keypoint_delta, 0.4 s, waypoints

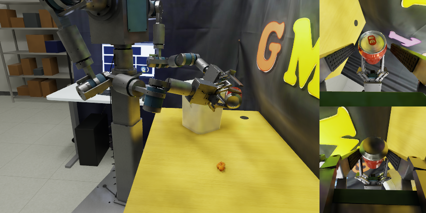R 295 273 832, 85 30 44, -40 90 16, 64. L 317 274 875, 35 31 -88, 40 -90 -16, 92. Base. Camera 620, 0 34 94, 100 0 0

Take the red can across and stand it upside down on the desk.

R500504498484541505517466489 L474448561501492499497500498
